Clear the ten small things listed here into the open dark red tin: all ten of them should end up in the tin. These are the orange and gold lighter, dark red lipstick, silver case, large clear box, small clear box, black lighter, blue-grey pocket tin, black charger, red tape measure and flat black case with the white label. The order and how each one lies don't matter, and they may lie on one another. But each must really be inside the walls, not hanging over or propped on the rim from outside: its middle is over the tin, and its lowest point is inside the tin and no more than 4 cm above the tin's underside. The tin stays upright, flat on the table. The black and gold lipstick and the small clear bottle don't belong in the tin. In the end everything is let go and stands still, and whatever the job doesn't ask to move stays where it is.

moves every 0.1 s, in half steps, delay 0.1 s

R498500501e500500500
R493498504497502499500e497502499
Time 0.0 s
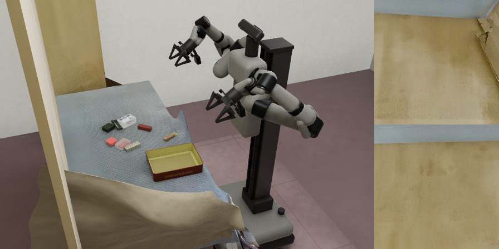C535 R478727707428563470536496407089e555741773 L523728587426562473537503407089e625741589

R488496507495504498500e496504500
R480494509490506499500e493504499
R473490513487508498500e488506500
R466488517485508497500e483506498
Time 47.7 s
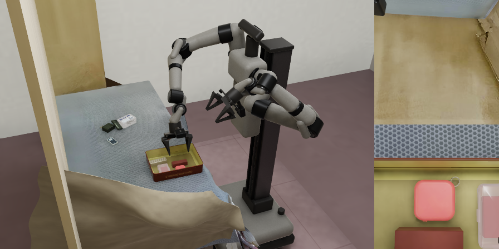C535 R489793608514586451404499470085e491707704 L523728587426562473537503407089e625741589

R502496499
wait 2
R474496503498508501500e498500505
R403494515497532502500e496508518
R309494547495564503500e494516535
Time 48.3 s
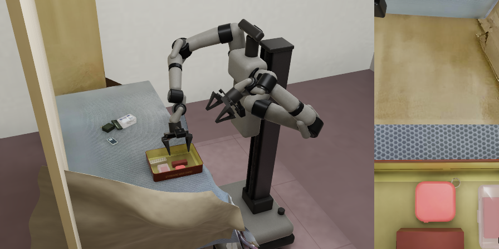C535 R485791607512585449403499476085e491708707 L523728587426562473537503407089e625741589

R231506608497590504500e493524554
R218522677502602499500e494528563
R339522626503562496500e497520540
R364528646504560495500e500518537
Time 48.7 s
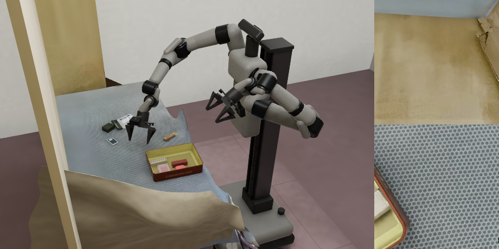C535 R433790633477584451407496537085e490711715 L523728587426562473537503407089e625741589

R362528672502572495500e500524537
R353528714505578497500e502520545
R412530672507552496500e503512537
R478522567503518496500e501508513
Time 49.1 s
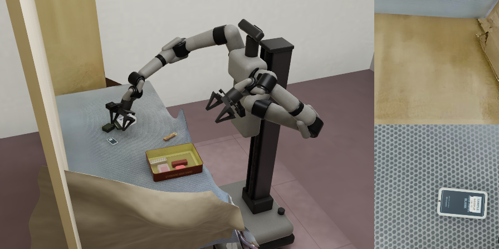C535 R408794668460585466433498574085e490714721 L523728587426562473537503407089e625741589

R508510493
R507502487
R502500495
R501502497
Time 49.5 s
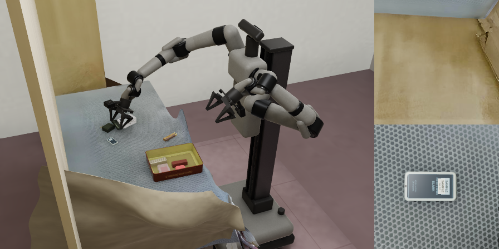C535 R409795667461586466433499574085e490715722 L523728587426562473537503407089e625741589

R503504498
R503504498
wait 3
R497520490
R493540483
R492562477
R488566475
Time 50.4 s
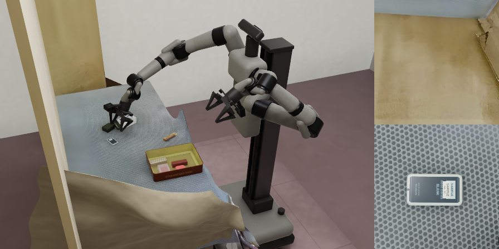C535 R408801665462586466432499574085e490718717 L523728587426562473537503407089e625741589

R486556476
R489548476
R490534483
R493528488
